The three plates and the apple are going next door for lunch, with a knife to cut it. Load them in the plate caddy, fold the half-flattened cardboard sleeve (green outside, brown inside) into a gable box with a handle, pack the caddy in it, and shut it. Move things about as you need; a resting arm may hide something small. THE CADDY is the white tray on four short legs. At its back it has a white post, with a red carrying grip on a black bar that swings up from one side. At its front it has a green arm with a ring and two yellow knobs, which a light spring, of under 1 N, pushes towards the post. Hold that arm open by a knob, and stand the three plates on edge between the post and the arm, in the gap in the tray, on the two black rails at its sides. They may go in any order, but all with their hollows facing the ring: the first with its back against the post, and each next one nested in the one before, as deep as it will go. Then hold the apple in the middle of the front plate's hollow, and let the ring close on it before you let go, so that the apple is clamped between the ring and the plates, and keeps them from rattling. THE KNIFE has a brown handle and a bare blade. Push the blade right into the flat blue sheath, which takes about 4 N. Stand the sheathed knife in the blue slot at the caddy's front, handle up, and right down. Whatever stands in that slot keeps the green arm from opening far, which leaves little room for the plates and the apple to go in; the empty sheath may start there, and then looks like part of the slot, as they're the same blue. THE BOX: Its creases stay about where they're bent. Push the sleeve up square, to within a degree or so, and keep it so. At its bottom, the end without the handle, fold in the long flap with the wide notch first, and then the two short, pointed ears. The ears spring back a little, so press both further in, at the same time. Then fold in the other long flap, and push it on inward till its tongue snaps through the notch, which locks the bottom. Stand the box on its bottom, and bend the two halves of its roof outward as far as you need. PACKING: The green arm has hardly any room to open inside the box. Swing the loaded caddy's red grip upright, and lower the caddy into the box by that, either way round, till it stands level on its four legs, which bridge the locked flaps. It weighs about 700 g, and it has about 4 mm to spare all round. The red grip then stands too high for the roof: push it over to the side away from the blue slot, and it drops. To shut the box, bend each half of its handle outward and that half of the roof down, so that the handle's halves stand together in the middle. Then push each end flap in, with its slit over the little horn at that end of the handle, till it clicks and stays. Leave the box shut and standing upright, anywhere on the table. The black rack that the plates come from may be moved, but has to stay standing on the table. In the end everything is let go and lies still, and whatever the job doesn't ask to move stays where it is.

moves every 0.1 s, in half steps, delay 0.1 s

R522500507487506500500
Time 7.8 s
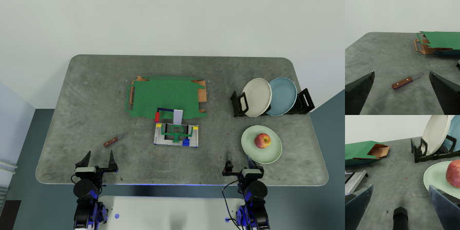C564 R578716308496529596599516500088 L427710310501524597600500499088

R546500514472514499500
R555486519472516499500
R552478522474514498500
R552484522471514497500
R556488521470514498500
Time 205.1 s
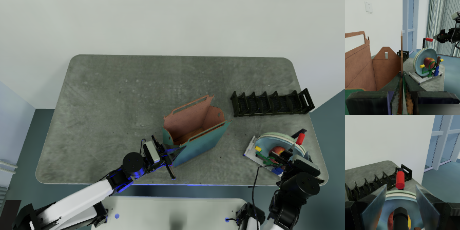C564 R618669301555523580582499443044 L515671305590506543543502410003

R501496497 L500484496
L500486496
L500486496
L500488496
L502490495
L503490496
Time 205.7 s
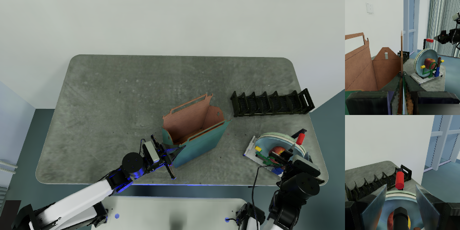C564 R618668301556523580582499443044 L514670306590505543543502410003

L501490497
L501490497
L503492496
L502492495
L501492497
L501492497
L502492495
L502492495
L501492497
L501498497
L501502497
L503506496
L503508496
L506506490514502506498
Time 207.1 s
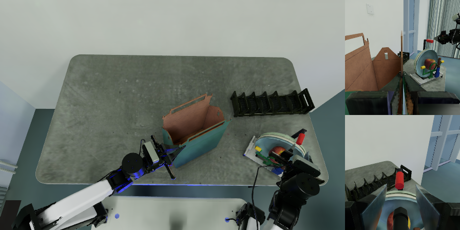C564 R618668301556522580582499443044 L514671305590504544544502410003

L509506482528502515498
L510504481537502519498
L507504483540500520498
L506504486540500520498
L506506486540500520498
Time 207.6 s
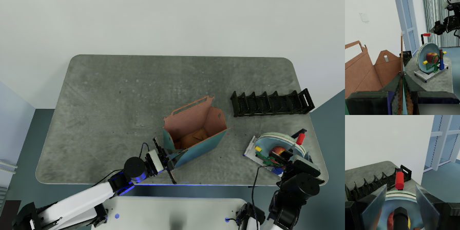C564 R618668301556522580582499443044 L516672302590505543540526412003

L506506486540500520498
L508508485540500520498
L506510486541500519498
L507510487541500519498
L507510487541498519498
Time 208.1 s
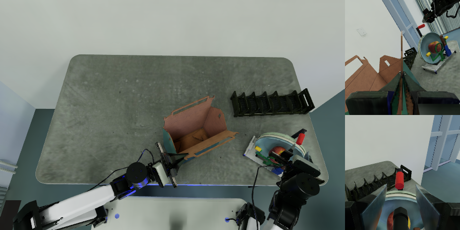C564 R618668301556522580582499443044 L518673298590506544532560427003

L507512487540498520498
L506512490540500520498
L504514491540500520498
L504516491540500520498
L504516491540500520498
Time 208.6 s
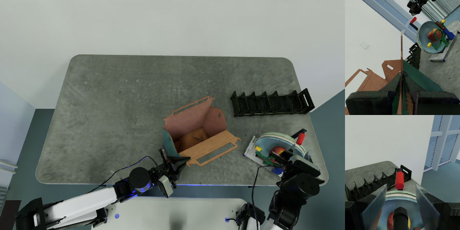C564 R618668301556522580582499443044 L519675295589506545522582446003

L503516494541500519498
L503518494541500519498
L503518494540500520498
L502516495540500520498
L501510497527500513533
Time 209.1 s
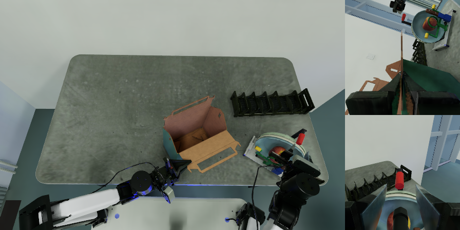C564 R618668301556522580582499443044 L520679293588505547508596474003

L501504497512500505533
L501502497503500501523
L501504497500500500505
L501504497
L503506496
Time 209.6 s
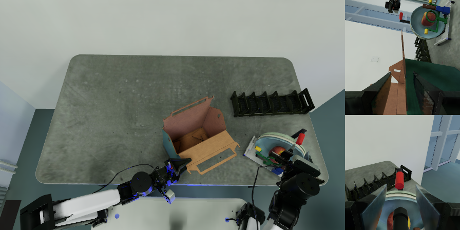C564 R618668301556522580582499443044 L520679293587504548505598483034

L503506496
L476506483
L446504470496502500500
L433502463
L461508477
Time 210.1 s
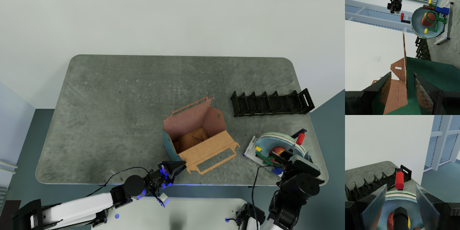C564 R618668301556522580582499443044 L514678290587503548506598483034

L474510489485496497536
L469506493474492489536
L470500498468490483522
L476502501467490484500
L479502504467490484500
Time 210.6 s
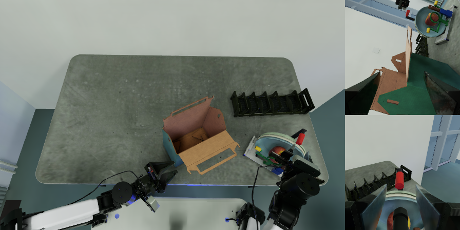C564 R618668301556522580582499443044 L506677288585503553514595471070

L480498506463490481500
L480498506462490479500
L480496506462488479500
L480496506462488479500
L479494507462488479500
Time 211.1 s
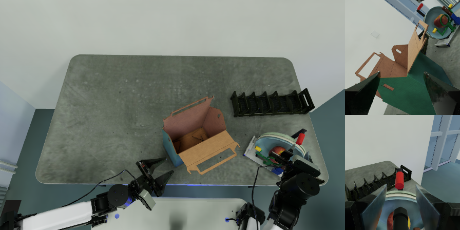C564 R618668301556522580582499443044 L500676290580505560532581450070

R509508513 L479496507461488477500
R517516525 L480496506461488477500
R521524532 L480496506462488479500
R521526532 L480496506462488479500
R520520530 L480498506465488480500
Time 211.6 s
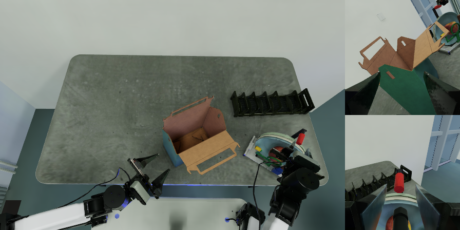C564 R621671305556522580582499443044 L495674292574510566550558435070

R518518527 L484500504468490483500
R513514520 L488500502475492486500
R506510512 L488500502474492484500
R502506504 L488498502474492484500
R501506502 L488498502477494485500
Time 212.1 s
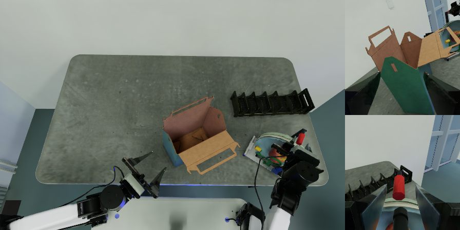C564 R624673310556522580582499443044 L490672293570515570563533430070

R500508500498502501460 L488498502477494487500
R500508500498502501460 L488500502475494486500
R500508500498502501470 L486498503475492486500
R502508499498500501483 L491502500482494491500
R502508499498500501483 L496504500491498496500
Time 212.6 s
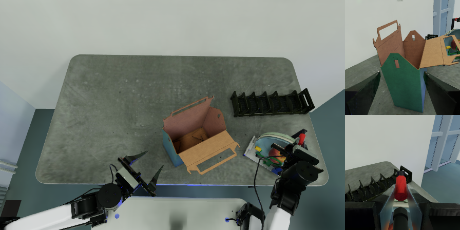C564 R624673310557522580582498442017 L487671294567520571570515430070

R500508500499500503483 L499504498
R500508500
R502508499 L503502496
R502508499 L503502496
R500510500 L503502496
R500510500 L502502499
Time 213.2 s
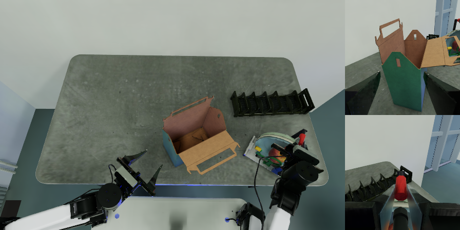C564 R624673310556522580582499442017 L487672294567520572570514431070

R502508499 L502502499
R502508499 L501502497
R500508500 L503502496
R500508500 L503502496
R502508499
R502510499 L504502498
R500480500 L497500499491498496500
R500448500 L492498502484494490500
R502426499 L488496504480494488500
R502422499507500496490 L490500503484496490500
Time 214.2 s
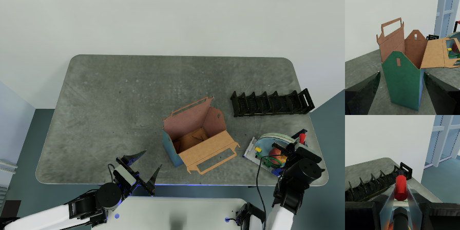C564 R624672310555531577582498442018 L486671295566523572573506432070

R502410504515500490490 L496502500490498494500
R501402506519500488490
R501406506519500488490
R502414504517500489490
R504424503517500489490
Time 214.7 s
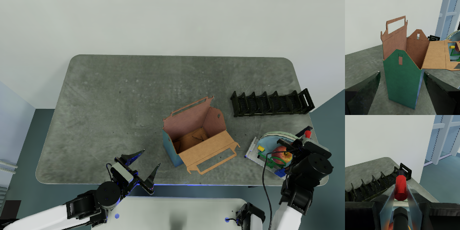C564 R624664310555532577582498442018 L485671295565524572574501433070

R504430503517500489490
R502430504517500489490
R502430504517500489490
R500430504517500489490
R502430504517500489490
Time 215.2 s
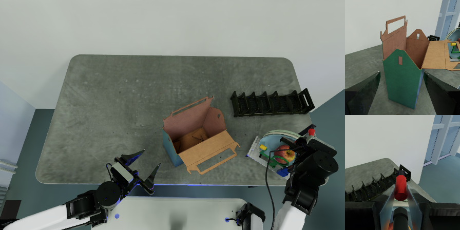C564 R624660310555532577582498442018 L485671295565524572574501432070

R502434504517500489490
R502440504520500490490
R502446504520500490490
R502446504519500488490
R502446504517500489490
R502446504519500488490
R501446502520500490490
R502446504519500488490
R502446504519500488490
R502446504519500488490
R502446504518500491490
R502446504518500491490
R502446504519500488490
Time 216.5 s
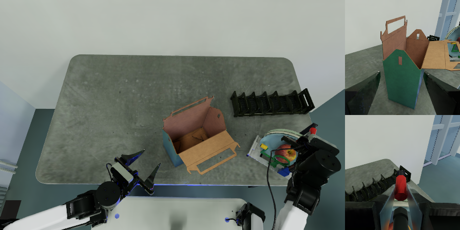C564 R624658310555533577582498442018 L485671295565524572574501432070

R502446504519500488490
R500500500500500500490
hold
R500492500
R503470505510500493490
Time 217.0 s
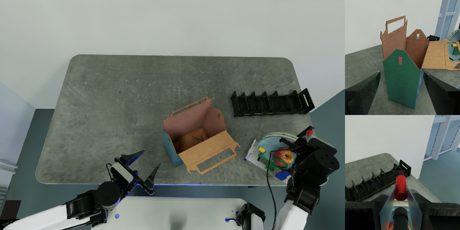C564 R623663309554539574582498442018 L485671295565524572574501432070

R505452509517500489490
R505450509517500489490
R506452508517500489490
R505452506517500489490
R505452506517500489490
R505452509517500489490
R505452509517500489490
R504452507517500489490
R504452507517500489490
R505452509517500489490
R494414510521494489490
R484376508527488486490
R475348508530484484490
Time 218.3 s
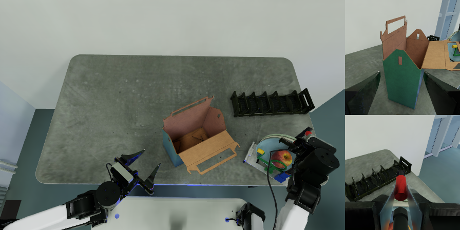C564 R623661309553540575582497443018 L485671295565524572574501432070

R470346511530482484490
R469358509527482486490
R468366508525484487490
R468366508523482488490
R469364509525482487490
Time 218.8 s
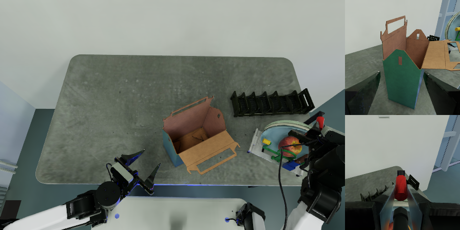C564 R616633311544529585589500454018 L485671295565524572574501432070

R468368517525480487490
R467374524523478488490
R463380542522472491490
R460384557520466492490
R459392569519462493490
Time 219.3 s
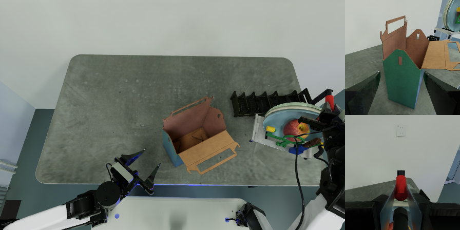C564 R611614318531523592595501468018 L485671295565524572574501432070

R458398571517462493490
R470426543517474493490
R484454513515488494490
R493464495514498493490
R495458496516498492490
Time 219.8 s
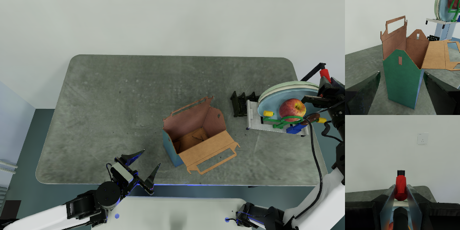C564 R605606330512523597599503487018 L485671295565524572574501432070

R495454496518498491490
R494454497518498491490
R494456497518498491490
R494456497519498493490
R495456498519498493490
R495454498519498493490
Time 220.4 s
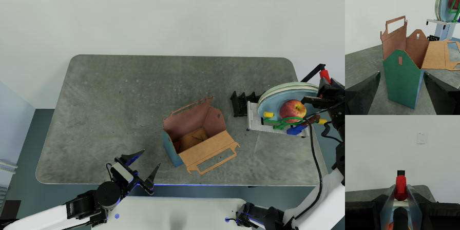C564 R605606330513523597599502486018 L485671295565524572574501432070

R495452498519498493490
R495452498519498493490
R495454498519498493490
R495456498517498493490
R500500500500500500490
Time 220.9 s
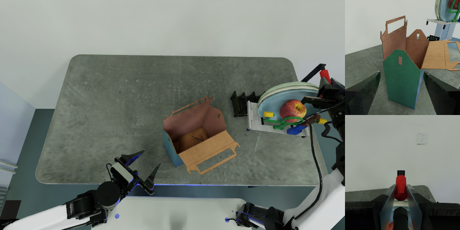C564 R605605329513523597599502486018 L485671295565524572574501432070

hold
R498492501
R497470504512498494490
R497458504517498493490
R497458504517498493490
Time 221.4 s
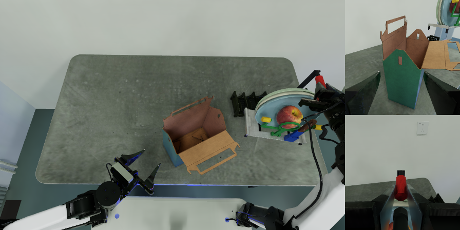C564 R606611329513530594599504485018 L485671295565524572574501432070

R497458504517498493490
R496458502517498493490
R496458502517498493490
R496458502517498493490
R496460502517498493490
R496464502515498494490
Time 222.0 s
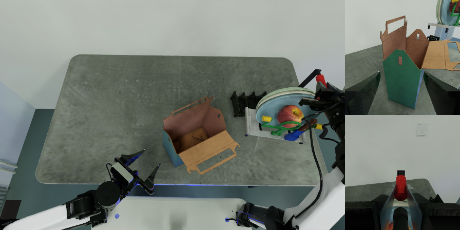C564 R606609329513529595599504485018 L485671295565524572574501432070

R496472500512498496490
R496480500508498498490
R496482500508498498490
R495482498508498498490
R496482500508498498490
R496482500508498498490
R496482500508498498490
R496482500508498498490
R496482500507498496490
R497484499507498496490
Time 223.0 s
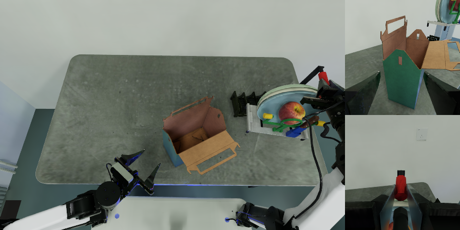C564 R606607330513525596599503486018 L485671295565524572574501432070

R500490500
R500492500
R500492500
R500494500
R500494500
R500494500
R472490510503488496490
R443486521503476496490
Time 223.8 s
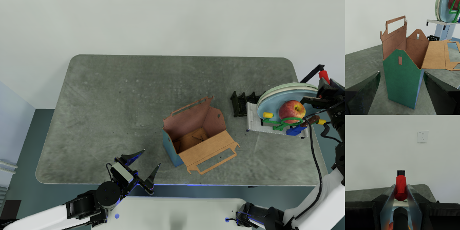C564 R605606330512524596599502487018 L485671295565524572574501432070

R435484523503472496490
R431488518501472497490
R429494515500476496490
R430494514500476496490
R429494507500480496490
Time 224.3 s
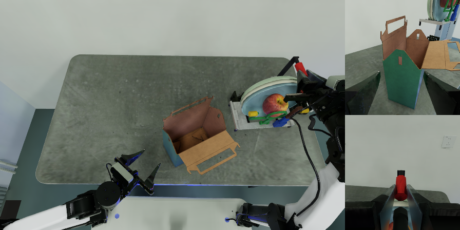C564 R588603335491522597600501509018 L485671295565524572574501432070

R429496503501482497490
R428498497501484497490
R429498494501486497490
R454498494502492499490
R455498492502494499490
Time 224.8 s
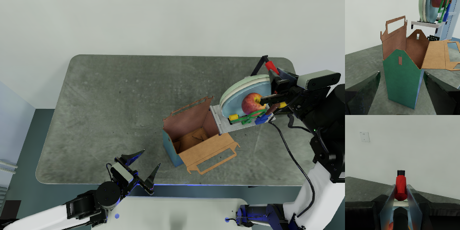C564 R568603335473523594596500527018 L485671295565524572574501432070

R444496491502492499490
R454494494504494498490
R449494493503492501490
R443494494504492500490
R455492496504494500490
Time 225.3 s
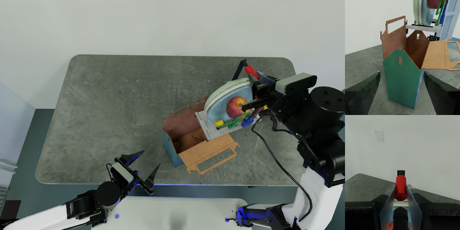C564 R555604333467524591594499535018 L485671295565524572574501432070

R451492496503492501490
R442490496504492500490
R452494498504494500490
R458496497503496501490
R464494496
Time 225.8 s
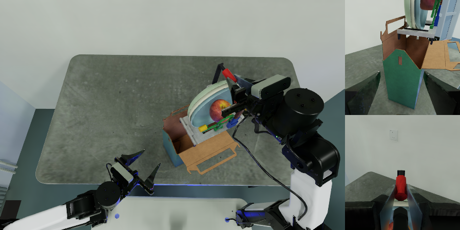C564 R541605330458524587590499544018 L485671295565524572574501432070

R475494500
R479494499505504502490
R482496500505504502490
R484494499504504503490
R495488498504504503490
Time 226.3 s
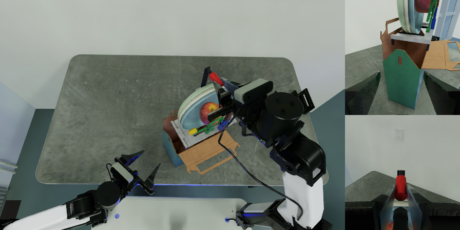C564 R532606328456525586589498546018 L485671295565524572574501432070

R497488499505506502490
R496494500504506500490
R494496501504506500490
R493492499504504503490
R493490499504504503490
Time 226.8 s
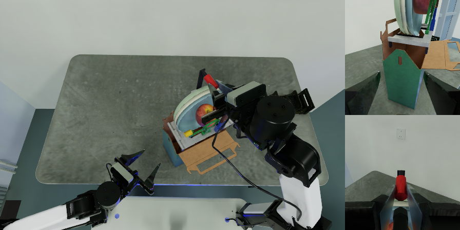C564 R530607327457525587589498545018 L485671295565524572574501432070

R497490499505506502490
R502490504505506502490
R507490505505506502490
R509488504504506503490
R509488504504504503490
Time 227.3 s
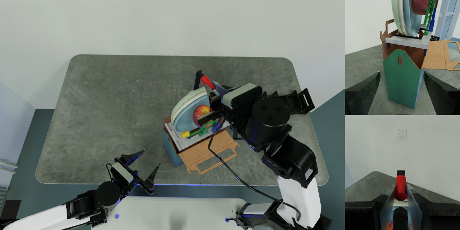C564 R528607327457524587589498545018 L485671295565524572574501432070

R509490504504504503490
R506492503
R506492503
R506490503
R505488502
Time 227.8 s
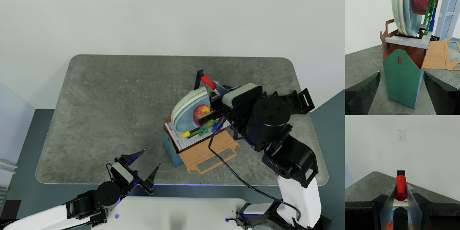C564 R528607327457524587589498545018 L485671295565524572574501432070

R505488502
R505488502
R506488503504504500490
R506488503504504500490
R506492503
R506494503
R506494503
R506496503
R506496503
R506494503
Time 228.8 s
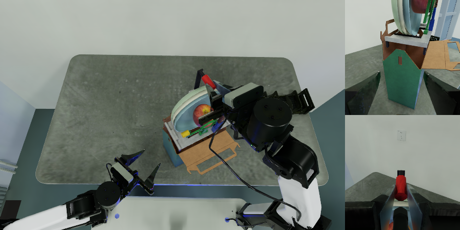C564 R528606327457524587589498545018 L485671295565524572574501432070

R506492503
R506492503
R506492503
R506492503
R505494506
R506496508503506501490
R505496509503506501490
R506496511504506500490
R504494512505506502490
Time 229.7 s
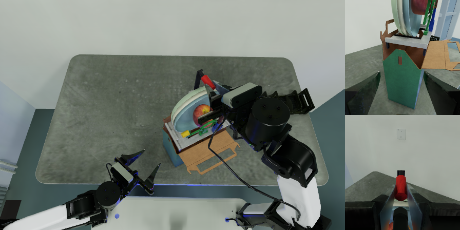C564 R528607327457525587589498545018 L485671295565524572574501432070

R504494512505506502490
R508490507505506502490
R511486503505506502490
R511486503505504502490
R511488503504504503490
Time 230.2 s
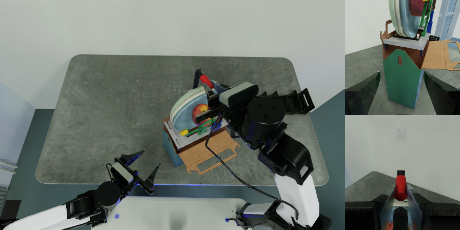C564 R527608328458525587590498544018 L485671295565524572574501432070

R508488503504504503490
R507488501
R507488501
R507488501
R507488501
R505490502
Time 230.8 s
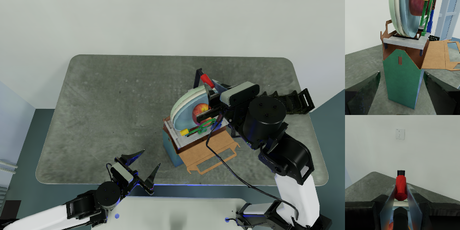C564 R528608329458524588590498543018 L485671295565524572574501432070

R504492503
R503494501
R501496502
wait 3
R499498503
R499512503
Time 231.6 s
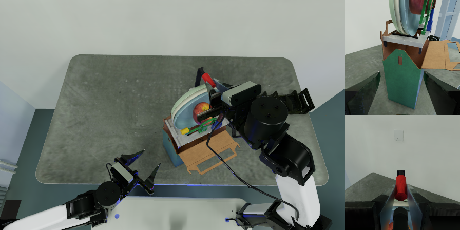C564 R528607329459523588591498542018 L485671295565524572574501432070

R499526503
R499536503
R501536502
R501532502
R500530500
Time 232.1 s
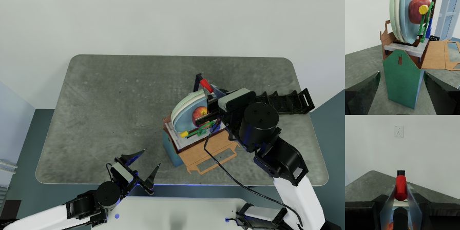C564 R528615329459524588591498542018 L485671295565524572574501432070

R500528500
R500524500
R500518500
R502508499
R502506499
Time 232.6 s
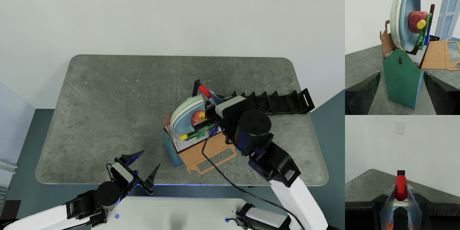C564 R528621329459524588591498542018 L485671295565524572574501432070

R502508499
R502514499
R501516502
R503514501
R502506499
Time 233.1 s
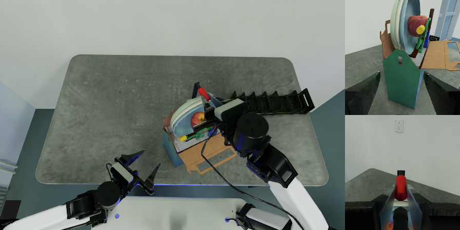C564 R528624329459523588591498542018 L485671295565524572574501432070

hold
hold
hold
hold
hold
